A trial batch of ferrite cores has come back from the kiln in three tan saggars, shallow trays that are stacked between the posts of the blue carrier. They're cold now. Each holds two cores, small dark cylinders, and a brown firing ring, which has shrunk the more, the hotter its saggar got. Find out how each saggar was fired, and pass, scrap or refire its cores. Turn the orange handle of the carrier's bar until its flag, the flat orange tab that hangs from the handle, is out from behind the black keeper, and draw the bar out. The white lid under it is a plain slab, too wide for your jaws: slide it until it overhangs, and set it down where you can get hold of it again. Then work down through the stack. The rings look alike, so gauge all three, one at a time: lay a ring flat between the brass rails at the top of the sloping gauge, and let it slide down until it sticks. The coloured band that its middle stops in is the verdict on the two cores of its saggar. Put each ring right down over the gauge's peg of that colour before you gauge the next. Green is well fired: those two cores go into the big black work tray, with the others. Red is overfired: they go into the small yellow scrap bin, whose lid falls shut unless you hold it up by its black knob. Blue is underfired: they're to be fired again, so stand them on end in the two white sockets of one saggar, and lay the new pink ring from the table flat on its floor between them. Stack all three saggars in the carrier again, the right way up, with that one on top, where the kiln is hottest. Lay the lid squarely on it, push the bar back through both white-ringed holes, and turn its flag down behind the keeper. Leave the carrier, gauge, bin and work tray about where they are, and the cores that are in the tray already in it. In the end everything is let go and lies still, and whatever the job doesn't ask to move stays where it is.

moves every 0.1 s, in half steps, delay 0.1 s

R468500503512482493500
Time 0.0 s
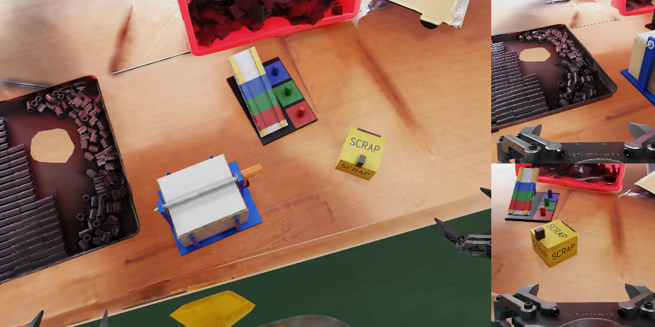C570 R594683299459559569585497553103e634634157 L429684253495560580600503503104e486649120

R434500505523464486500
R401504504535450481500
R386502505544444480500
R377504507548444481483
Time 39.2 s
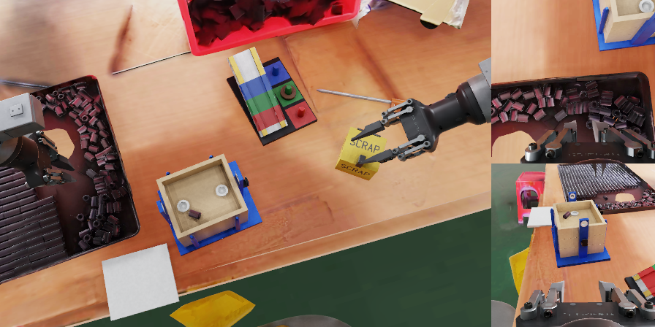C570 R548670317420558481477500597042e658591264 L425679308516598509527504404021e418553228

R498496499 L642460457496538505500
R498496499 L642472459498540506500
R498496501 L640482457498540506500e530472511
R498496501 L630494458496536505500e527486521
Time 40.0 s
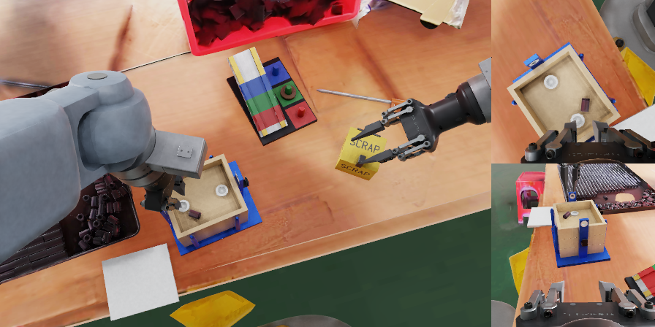C570 R548670317420558481477500597042e658591264 L474676294511599499478502402021e430543234

R498496499 L513546491498514501500
R498496499 L503526497498508499500
R498496501 L500508500
R498496501
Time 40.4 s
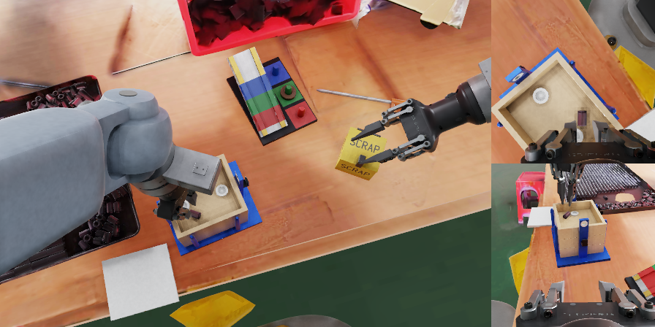C570 R548670317420558481477500597042e658591264 L476681293511599497472500404021e431545239

R498496499
R498496499
R498496501
R498496501
R498496499
R498496499
R498496501
R498496501
R498496499
R498496499
R498496501 L502522501
R498496501 L504544501501502502500
R498496499 L503548497
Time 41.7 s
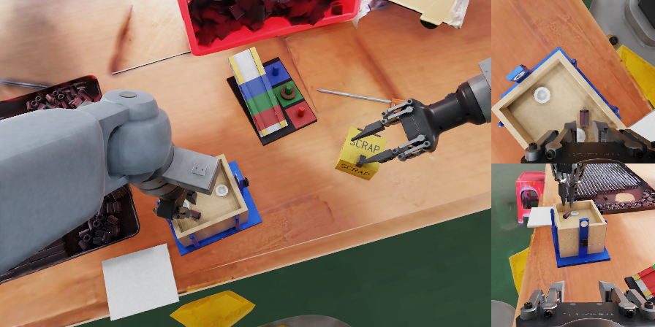C570 R548670317420558481477500597042e658591264 L476685294510599498472501404021e431547240

R498496499 L505538497
R498496501 L502520499500500500479
R498496501 L500508500500500500479
R498496499 L499500502500500500487
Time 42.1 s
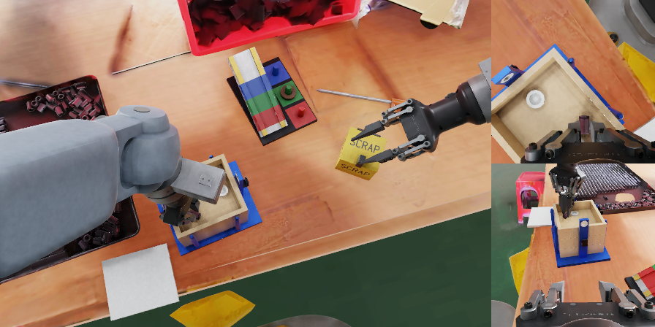C570 R548670317420558481477500597042e658591264 L477690293510599498471501404012e432550243

R498496499 L499500502500500500489
R498496501 L499500502500500500488
R498496501 L499500502500500500488
R498496499
R498496499
R498496501
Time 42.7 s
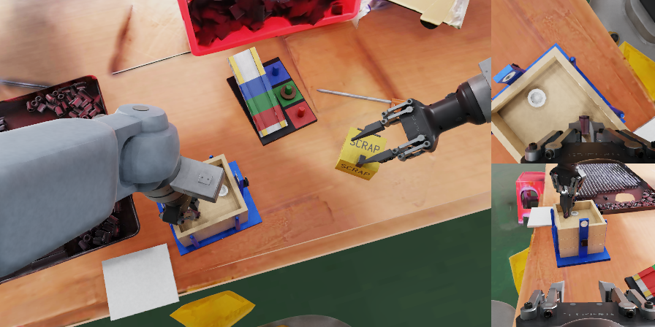C570 R548670317420558481477500597042e658591264 L476690293510599498471501404012e432549242

R498496501
R500496500
R498496499
R498496501
R498496501
R498496501
R498496499
R498496499
R498496501
R498496501
R498496501 L498468499
L496438501
L471406514501496496490
L446392519502494494490
L411402534502490494490e452486425
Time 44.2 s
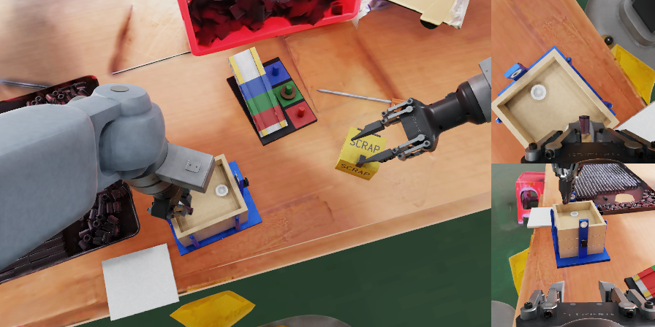C570 R548669317420557481477500597042e658591264 L471674294512599497472500404012e429545234

L395418537502490494490e452504438
L379442541502490494490
L374454544502492494490
L366490541502490494490
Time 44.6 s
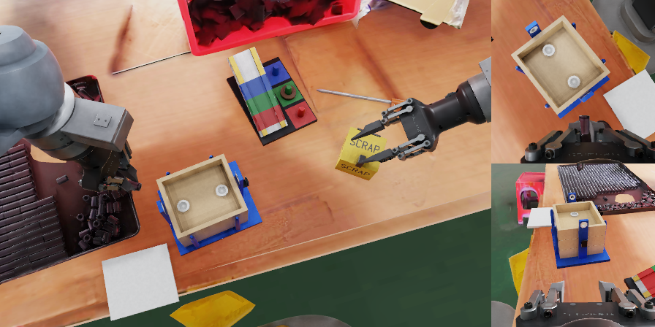C570 R548669317420557481477500597042e658591264 L452662299516599496476500403012e422545225

L366516543502490494490
L375554533499490496490
L386576532499490496490
L403596525499490496490e478586539
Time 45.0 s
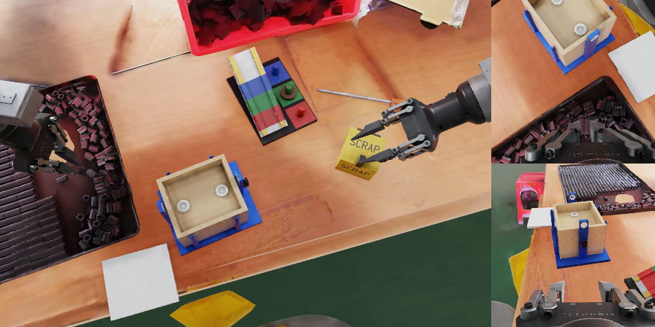C570 R548669317420557481477500597042e658591264 L427668307520598497481501402012e417554228

L409604525499490496490e482594540
L430608523500492494490
L442610520499492496490
L467596513501494496490
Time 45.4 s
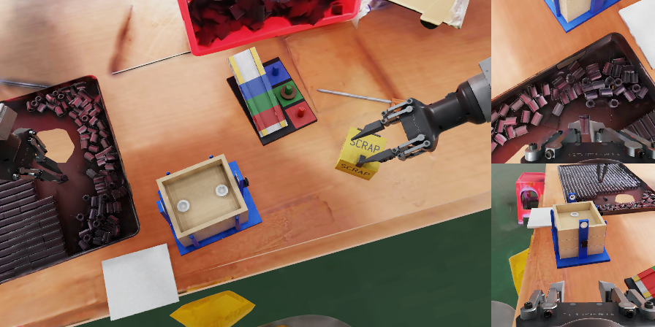C570 R548669317420557481477500597042e658591264 L411690310524597497486500401012e414572236

L483580509
L494558507
L500544506
L501520504500498500514e496524499
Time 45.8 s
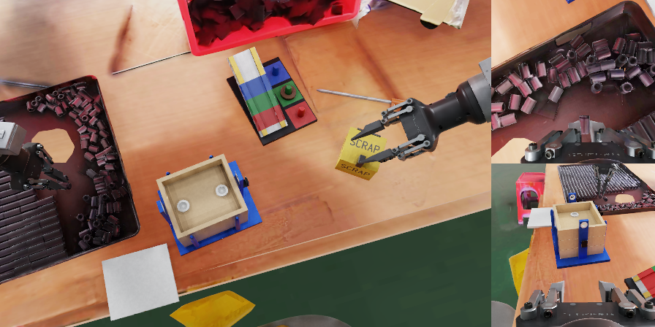C570 R548669317420557481477500597042e658591264 L408706311525597498488501401012e415584241

L501504504500498500510e493512494
L503498505502498499508
hold
hold
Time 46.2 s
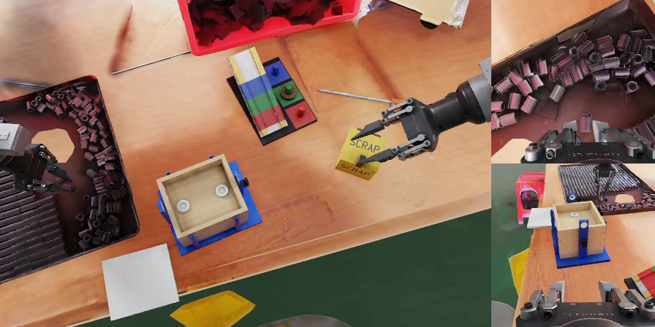C570 R548669317420557481477500597042e658591264 L408707311525597498488501401021e415586241

hold
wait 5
L493472502
L487446502
L504418499501492498500
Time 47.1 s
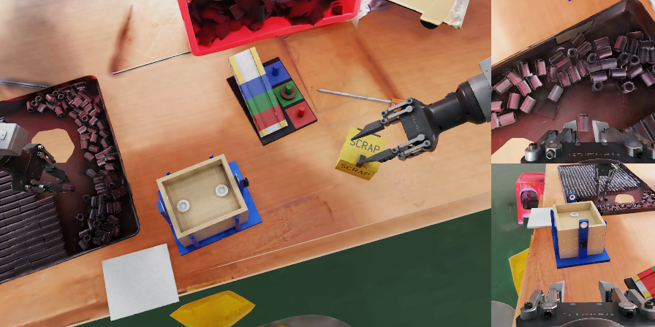C570 R548669317420557481477500597042e658591264 L407703311525597498489500401021e414583239

L529406488501486498500
L573410474501482496500
L608422461501482496500
L631438452500484494500
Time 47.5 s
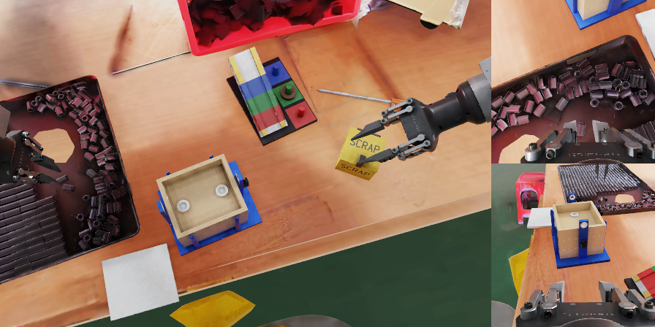C570 R548669317420557481477500597042e658591264 L417684308525597503504502400021e410570227

L638446450500484494500e480464427
L637456447498482493500e482478434
L640458450500484494500
L642470451500484494500
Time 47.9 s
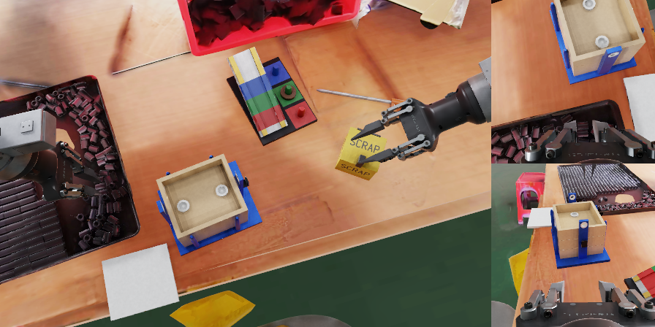C570 R548669317420557481477500597042e658591264 L439675301527596507517502402021e407563216

L643480449500484494500
L640498446498484493500
L637506447500484494500
L614528455497486495500
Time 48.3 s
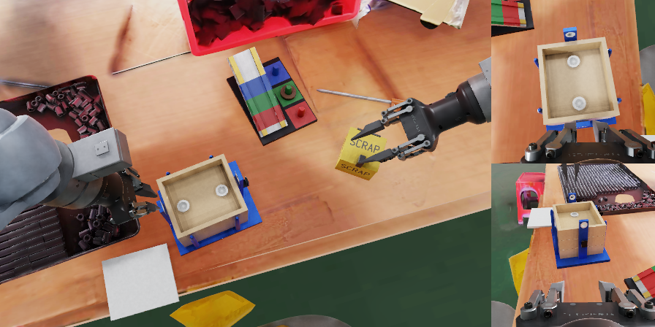C570 R548669317420557481477500597042e658591264 L469672292530595513534502406021e406561212

L594544464497488495500
L556548479497492497500e518490543
L535542488497496497500e525476541
L507524498
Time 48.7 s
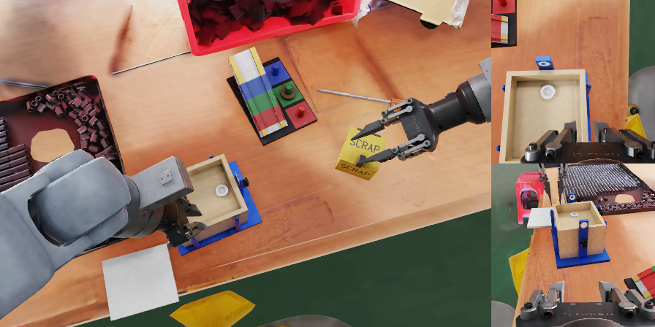C570 R548669317420557481477500597042e658591264 L482680288532594514540501408021e407562217

L501508496
hold
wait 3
L506518500
L511534503501500502500
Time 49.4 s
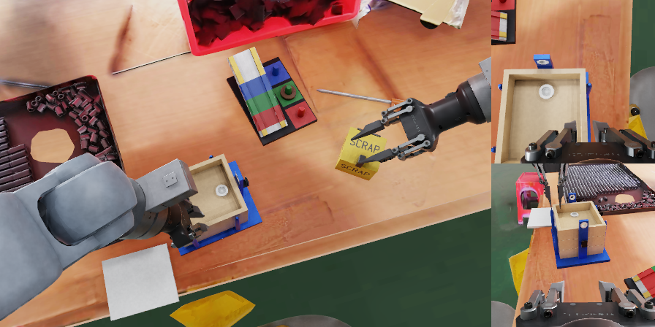C570 R548669317420557481477500597042e658591264 L483682288531594514540500408021e410561220

L511538503e525488541
L513530504e530480540
L503524505
L503522505
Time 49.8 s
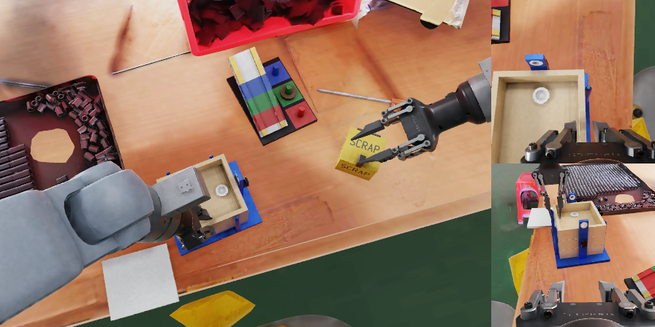C570 R548669317420557481477500597042e658591264 L485687288531594515540501408021e413559226

L501514502498500499478e514494517
L499506502498500499478e512488510
L496500505500500500487
L500500500500500500493
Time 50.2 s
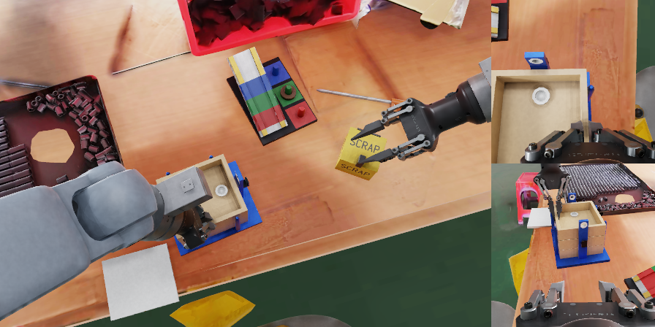C570 R548669317420557481477500597042e658591264 L486690289531594514540500408008e415558228

L500500500500500500493
L500500500500500500493
hold
L499500502
L499500502
L500500500
L500470500
L500440500
L499422502
L499422502e521438465
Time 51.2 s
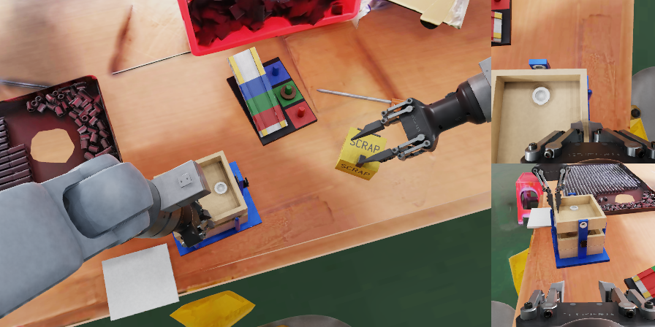C570 R548669317420557481477500597042e658591264 L485681288531594513540499408008e416553225

L496420520e531432474
L489422530504504501493
L475466570504504501493
L466510600502506501493e532506562
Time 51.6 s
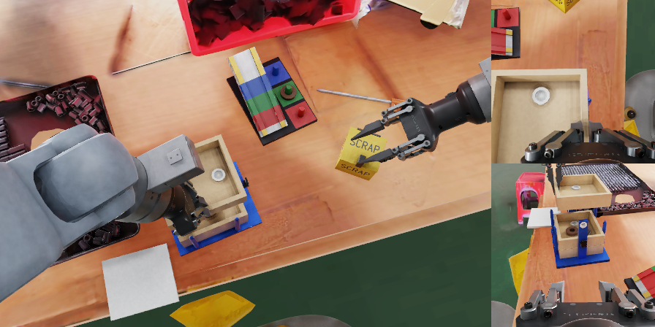C570 R548669317420557481477500597042e658591264 L485669292531594513538500408008e420545222

L456528627502504501493e536524588
L447524641501504502493
L449548635501504502493
L456572627504504501493
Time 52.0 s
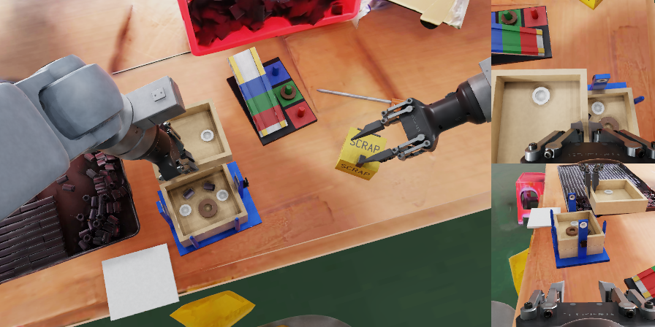C570 R548669317420557481477500597042e658591264 L477674314532594510533499406008e426551237

L462602597502504501493e516602580
L469614583502504501493e516612572
L481606557502504499493
L487592538502504501493
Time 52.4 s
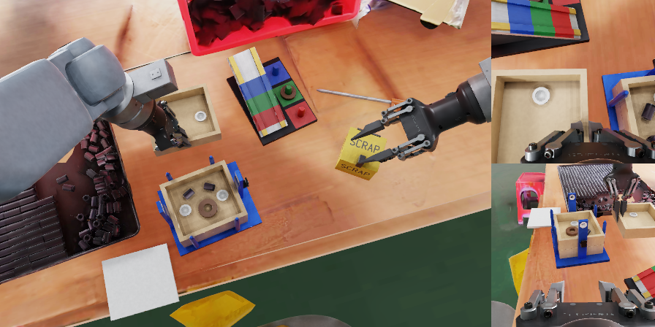C570 R548669317420557481477500597042e658591264 L471695331532594509529499404008e431568253

L491564522
L496546513
L497520510502500501516
L498506506500500500516
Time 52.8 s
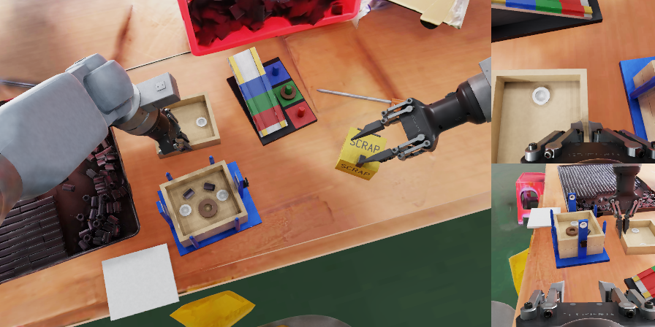C570 R548669317420557481477500597042e658591264 L470708334532594509528500404009e434579258

L499498504500500500513
hold
hold
hold
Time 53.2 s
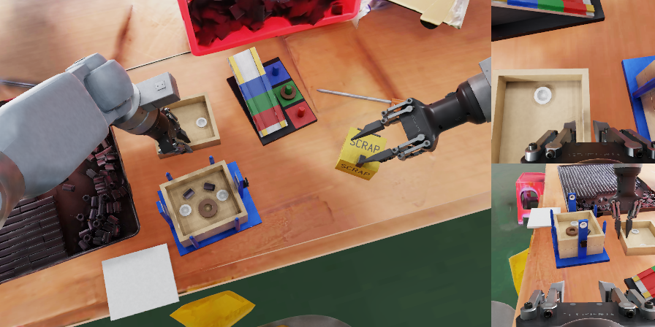C570 R548669317420557481477500597042e657590266 L470708335532594509528500404022e433578257

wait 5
R469500491504496493500 L492476498
R438500483508490488500 L483452495
R398494469511484484500 L461424478502500492500
R384498469512482481500 L446412457504502487500
R374496462513478479500e425502582 L431416431505500483500
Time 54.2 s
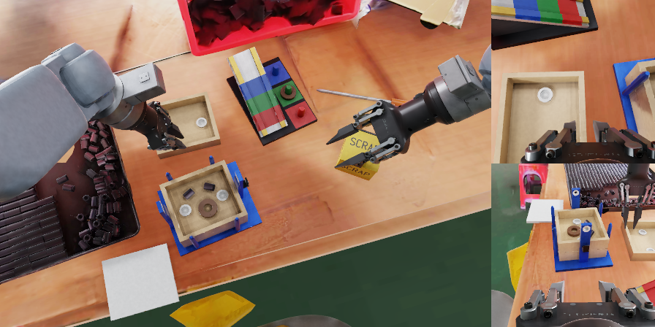C570 R531670313429568479469497595042e649589275 L463694331537592511527500404022e426572249

R374498466513480479500e412508584 L434422415505502483500
R372500466510480480500 L429432401503502482500
R375506464508478480500 L431434402504502480500e423494373
R382510475510480480500 L429440401504502480500e430508370
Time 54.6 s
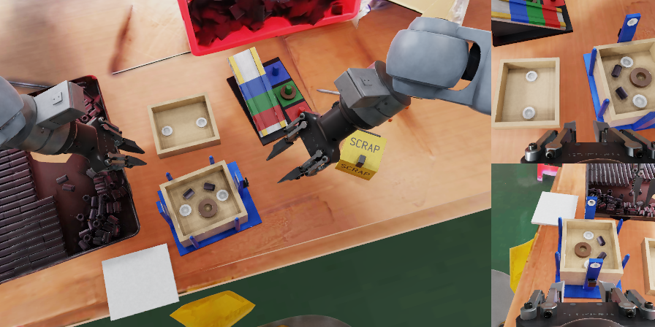C570 R505670306444579475454496589042e629588291 L448679313549586513526500403022e412565227

R389516481510482480500e367500560 L433442405506502481500
R416536487510484482504e385510543 L446452417505502485500
R438554490507486485505 L454464425504500487500
R472576496505490485500 L475484444503500489500
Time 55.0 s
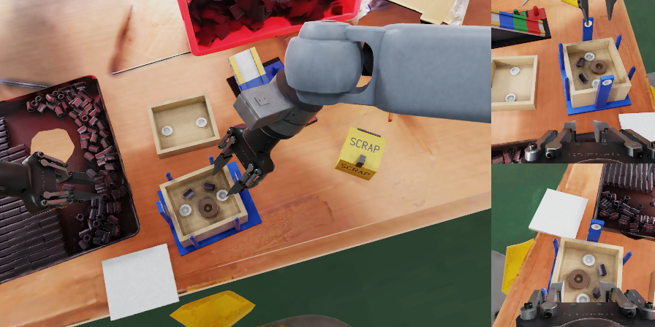C570 R487676302457587475443496582045e605588301 L436669296559579515525501403022e402568206

R487582496502490486500 L489502459502500492500
R495566496502492488500 L501506475
R493546496503494490500 L501502490
R496522499
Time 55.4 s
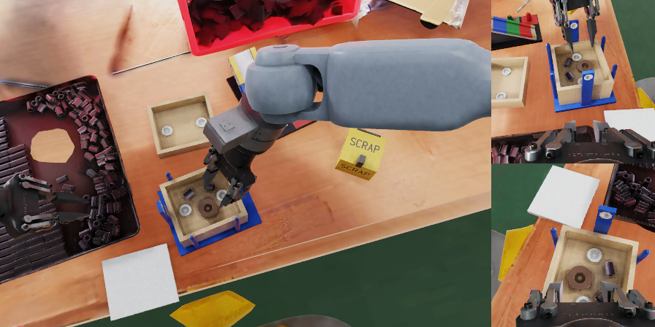C570 R484688300466590474437499578046e595591304 L435669291561577516525501403022e400570199

R502512501
R505506504
R505506504
R504504501
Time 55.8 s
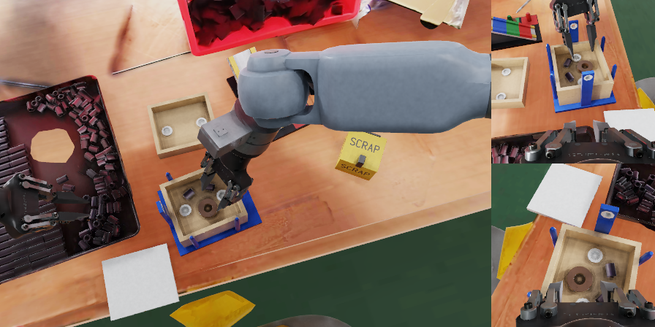C570 R483689300467591474437499578046e593591304 L435669290561577516525501403022e400570198

R504502501
R504502501
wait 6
R493522494
R487542488
R486544485
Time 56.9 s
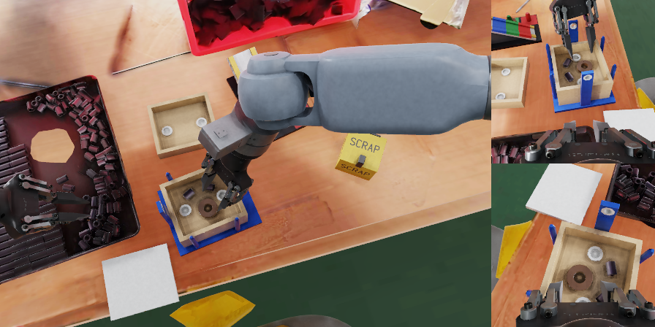C570 R483694299467591474437499578046e592593304 L435669290561577516525501403022e400570198

R486534492
R490516499498500499460
R496506499498500499460
R497498503499500502464
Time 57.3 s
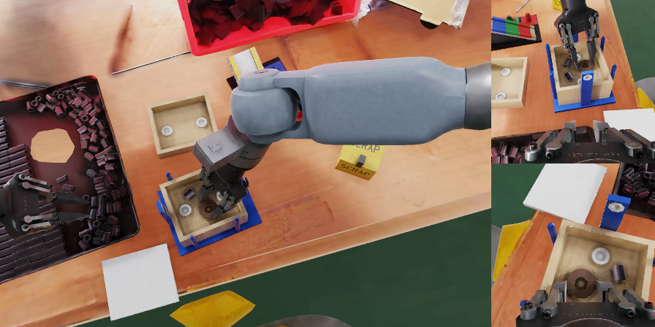C570 R482698298468591474437500578036e589596304 L435669290561577516525501403022e400570198

R498498501499500502464
R498498501500500500464
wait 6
R499466502503502503490
R501432504505506504490
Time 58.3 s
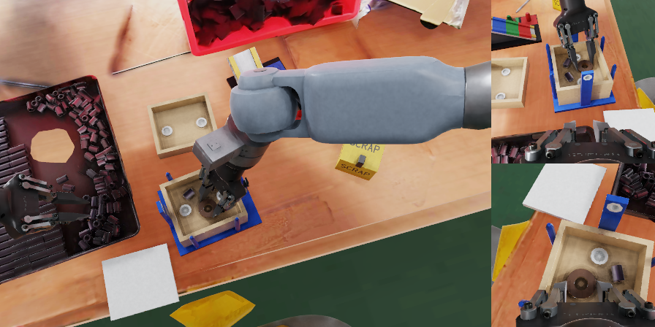C570 R482697298468591474437500578036e590595304 L435669290561577516525501403022e400570198

R505400533510510509490
R511390560516512511490
R524420601517516512490
R528450621517516513490
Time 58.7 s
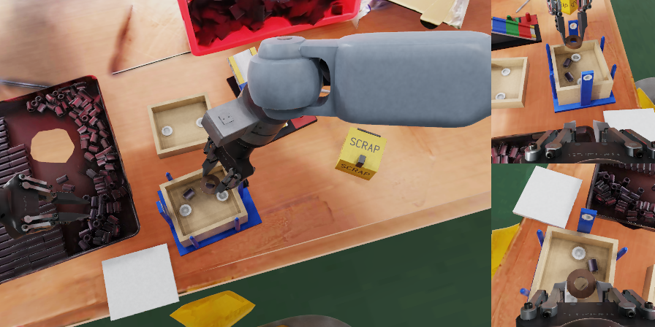C570 R484677310460590486445489583036e600588303 L435669290561577516525501403022e400570198

R537486641517518513490
R537498647517518513490
R538510643516518511490
R540514644516518511490
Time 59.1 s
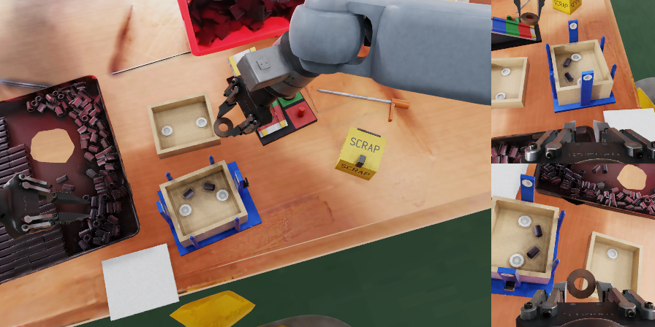C570 R491675338451587501457474586036e608588301 L435669290561577516525501403022e400570198

R538516643515518513490e520548496
R540520644515520513490e513556498
R530530622511518512490
R523534605509514511490
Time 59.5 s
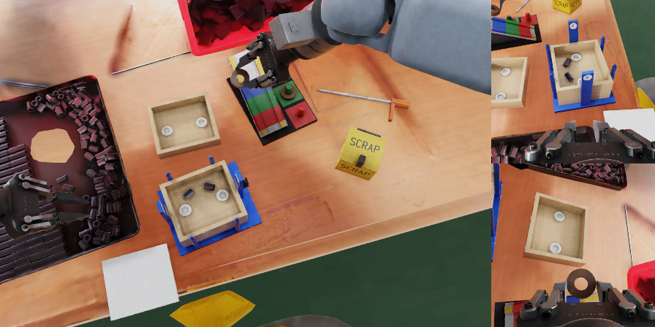C570 R497678362445582515468463587036e610595300 L435669290561577516525501403022e400570198

R510536570508510509490
R506534548507508504490
R499520518
R496506505
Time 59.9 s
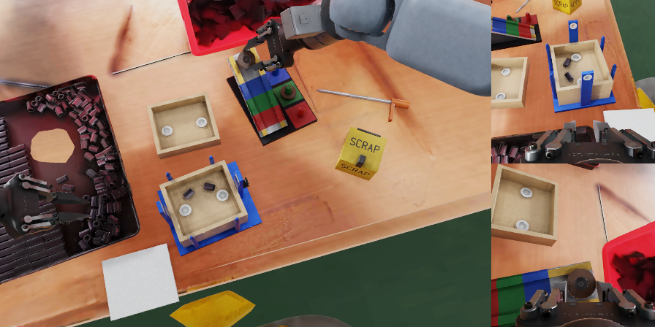C570 R499685376443579523476457587036e608600301 L435669290561577516525501403022e400570198

hold
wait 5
R499508502
R498514506
R498516506
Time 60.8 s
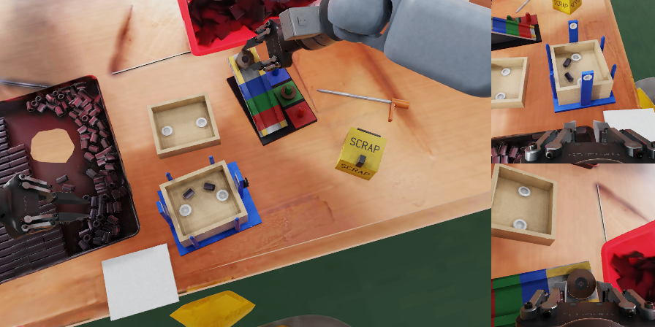C570 R498686376442578523476457587036e607601301 L435669290561577516525501403022e400570198

R498514506
R499508504498500499514
R501506502498500499512
R502506499498500499510
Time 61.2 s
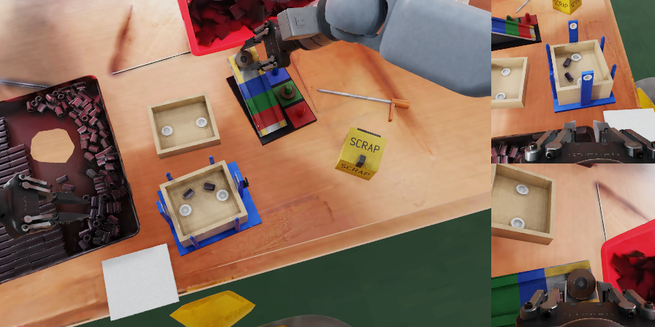C570 R498687377442578523476457587040e605602301 L435669290561577516525501403022e400570198

R502504499
hold
hold
hold
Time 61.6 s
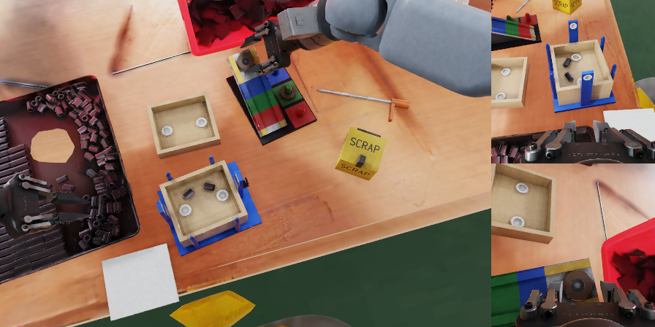C570 R498687377442578522476457587046e605602301 L435669290561577516525501403022e400570198

R506484487
R513466479
R532474457
R546494437502498501500
